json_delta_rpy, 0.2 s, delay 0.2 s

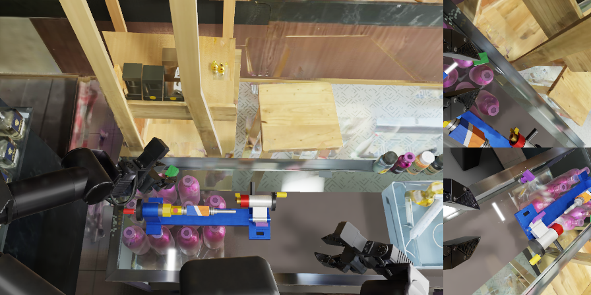R 239 -302 151, 24 43 -87, 85 -53 -3, 43. L 453 164 167, 36 -37 -86, -72 -69 0, 45. Camera 52 12 1342, 39 -1 -92, 2 -100 2

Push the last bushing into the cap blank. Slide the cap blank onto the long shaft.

{"right": {"position": {"x": -10.6, "y": -24.9, "z": -2.5}, "rotation": {"roll": -0.3, "pitch": -0.2, "yaw": -3.1}}, "left": {"position": {"x": 12.0, "y": 6.8, "z": -33.0}, "rotation": {"roll": 0.5, "pitch": 0.4, "yaw": 5.3}}}
